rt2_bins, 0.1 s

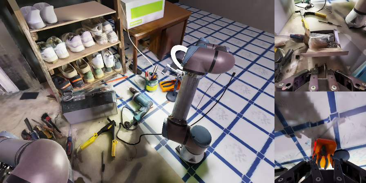R 515 -646 133, 7 45 -89, -99 15 0, 42. L 330 597 130, -5 -43 -90, -99 12 0, 21. Camera -133 232 961, 58 -37 -72, -54 -84 0

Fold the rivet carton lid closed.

0 128 128 128 128 128 128 132 127 121 135 128 128 128 194
